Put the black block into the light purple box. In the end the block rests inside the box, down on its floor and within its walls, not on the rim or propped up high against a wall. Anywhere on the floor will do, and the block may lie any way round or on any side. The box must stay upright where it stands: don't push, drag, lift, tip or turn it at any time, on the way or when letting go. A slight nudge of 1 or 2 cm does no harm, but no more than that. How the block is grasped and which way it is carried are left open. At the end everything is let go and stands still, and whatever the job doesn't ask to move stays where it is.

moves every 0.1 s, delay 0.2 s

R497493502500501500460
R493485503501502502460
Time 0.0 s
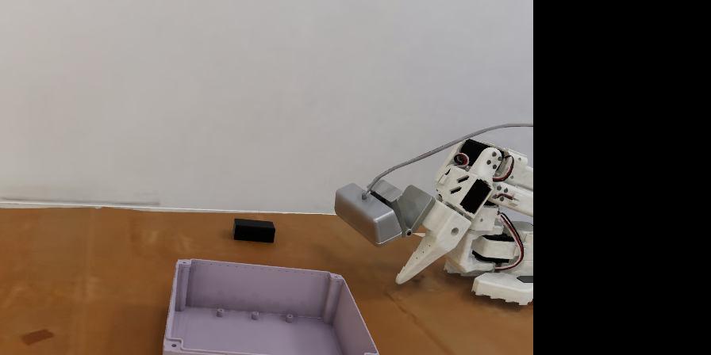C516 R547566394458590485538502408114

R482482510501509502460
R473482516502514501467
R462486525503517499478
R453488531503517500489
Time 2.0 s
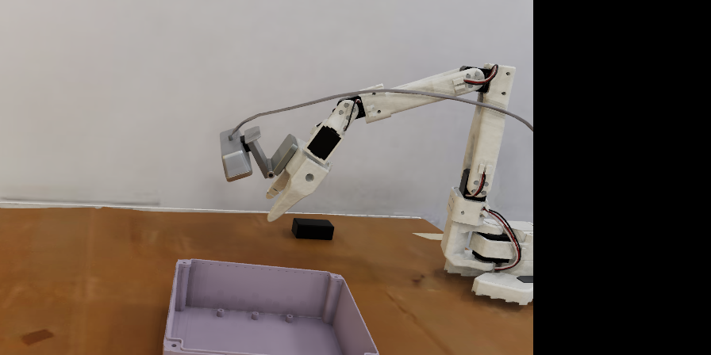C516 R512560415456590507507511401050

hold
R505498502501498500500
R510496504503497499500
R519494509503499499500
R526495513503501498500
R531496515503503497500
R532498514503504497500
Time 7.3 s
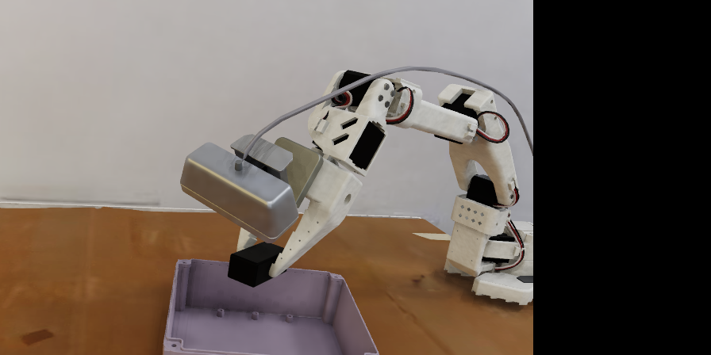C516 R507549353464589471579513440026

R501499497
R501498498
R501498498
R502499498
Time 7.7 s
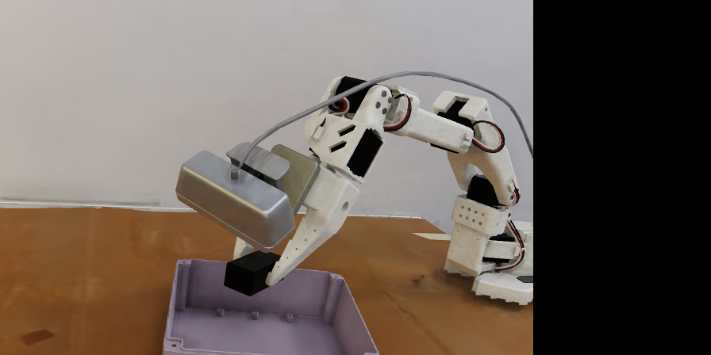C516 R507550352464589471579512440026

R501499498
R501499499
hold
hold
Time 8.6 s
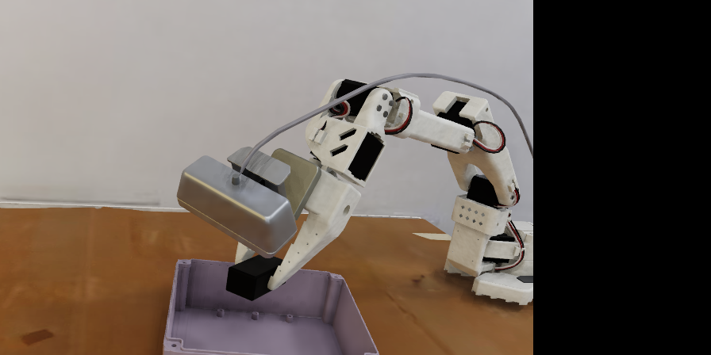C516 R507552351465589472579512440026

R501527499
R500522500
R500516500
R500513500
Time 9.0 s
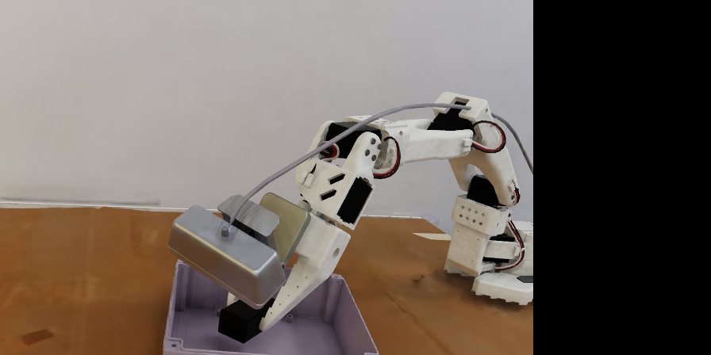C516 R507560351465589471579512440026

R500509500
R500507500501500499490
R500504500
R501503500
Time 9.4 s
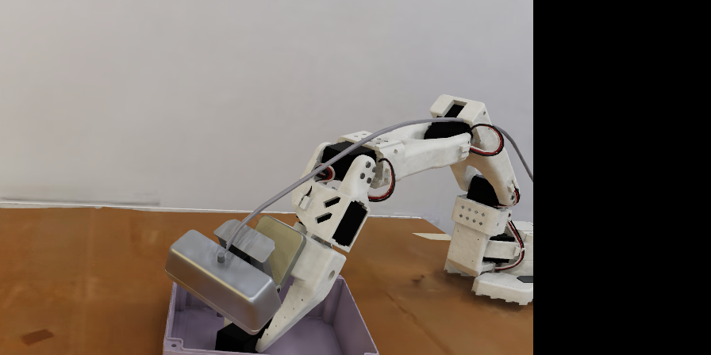C516 R507565351466590472579512440026

R499499500
hold
R500499500500500501514
R500499500500500501514
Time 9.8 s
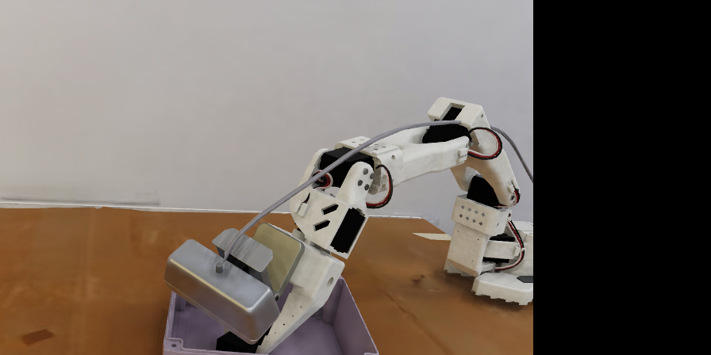C516 R507566351466590472579511440026

R500499500500500500512
R500497499
R501493499
R501489500499499501500
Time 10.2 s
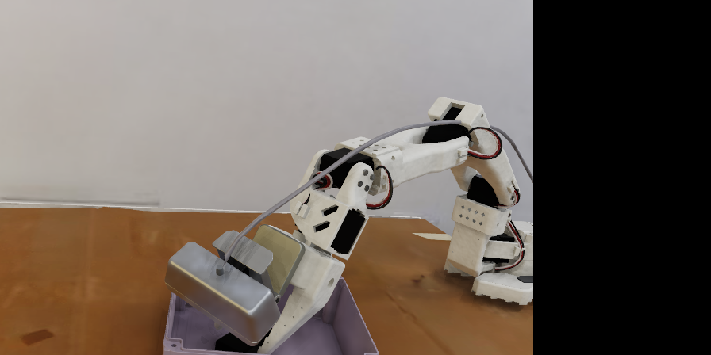C516 R507566351467590473580511440038

R502479501
R504473502
R506468504499500501500
R507465505498500503500
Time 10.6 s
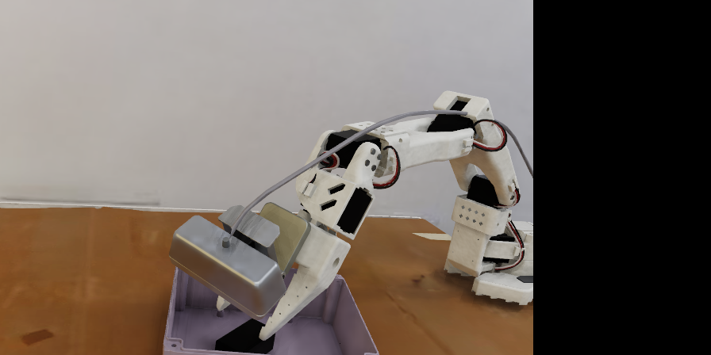C516 R507560351466590472580512440038

R508468507
R510476509
R508486508
R505491506
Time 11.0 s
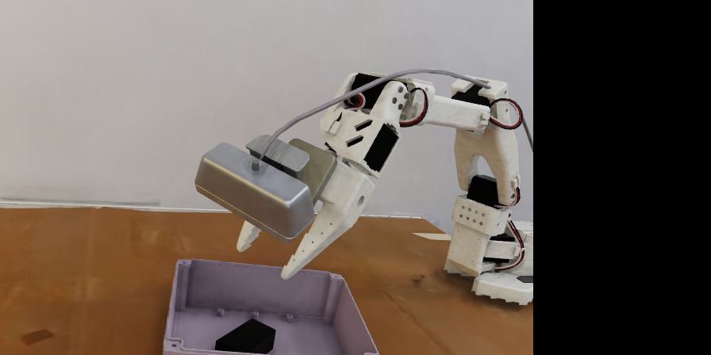C516 R510548353463588470579513440038

R503497504
R501499502
hold
hold
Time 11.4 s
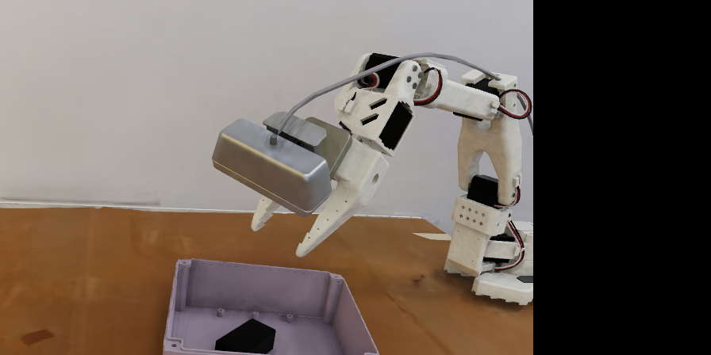C516 R512544354463588469579513440038

hold
hold
hold
hold
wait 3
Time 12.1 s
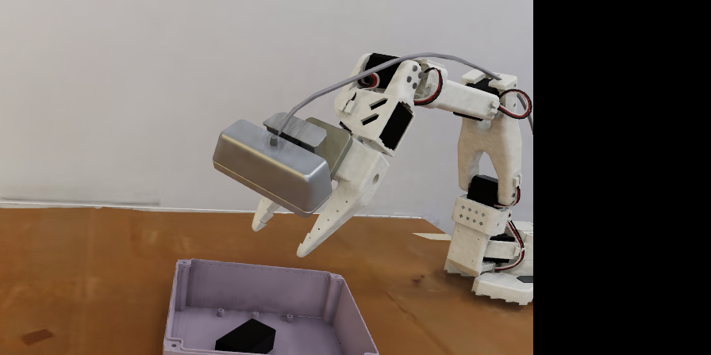C516 R512545355463588470579513440038

hold
hold
hold
hold
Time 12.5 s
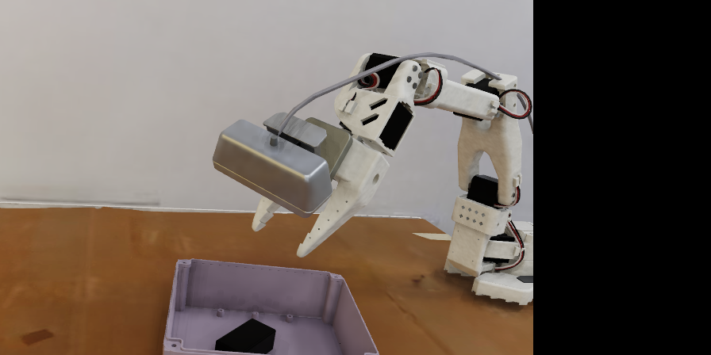C516 R512545355463588470579513440038

hold
hold
hold
hold
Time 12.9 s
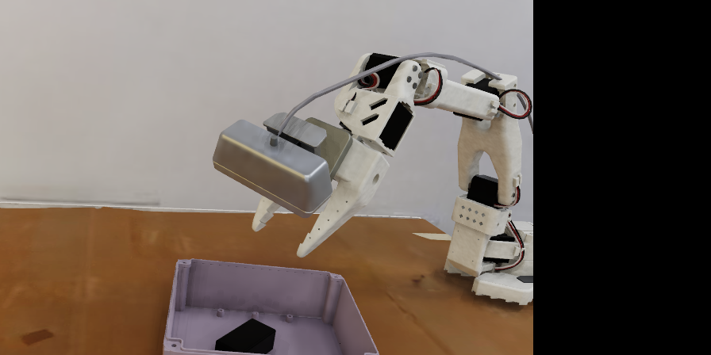C516 R512545355463588470579513440038

done
